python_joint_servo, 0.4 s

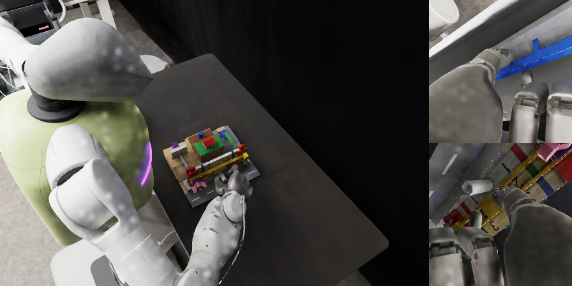R joints 32 -60 25 102 -91 -10 1, 389 -119 71, 3 72 -69, -100 3 -2, 26, tips -42 -75 199, -38 -108 198, -20 -74 103, 1 -77 96, 20 -84 87. L joints 92 -110 -63 128 -136 -17 -33, 200 332 33, 21 -1 -98, 96 21 20, 20, tips -43 78 197, -41 107 197, -20 74 102, 0 76 96, 18 82 86. Camera 68 -598 1023, 30 52 -80, 86 -50 0
right.servo_j([0.551, -1.055, 0.444, 1.787, -1.586, -0.170, 0.026])
right.gripper.move(0.026)
right.move_thumb(-0.042, -0.075, 0.199)
right.move_index(-0.038, -0.108, 0.198)
right.move_middle(-0.020, -0.074, 0.103)
right.move_ring(0.001, -0.077, 0.096)
right.move_little(0.020, -0.084, 0.087)
left.servo_j([1.610, -1.927, -1.092, 2.241, -2.377, -0.298, -0.577])
left.gripper.move(0.020)
left.move_thumb(-0.043, 0.078, 0.197)
left.move_index(-0.041, 0.107, 0.197)
left.move_middle(-0.020, 0.074, 0.102)
left.move_ring(0.000, 0.076, 0.096)
left.move_little(0.018, 0.082, 0.086)

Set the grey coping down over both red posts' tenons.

right.gripper.move(0.029)
right.move_thumb(-0.041, -0.075, 0.199)
right.move_index(-0.038, -0.107, 0.197)
left.servo_j([1.607, -1.931, -1.084, 2.241, -2.375, -0.298, -0.573])
left.gripper.move(0.000)
left.move_thumb(-0.040, 0.084, 0.194)
left.move_index(-0.039, 0.100, 0.194)
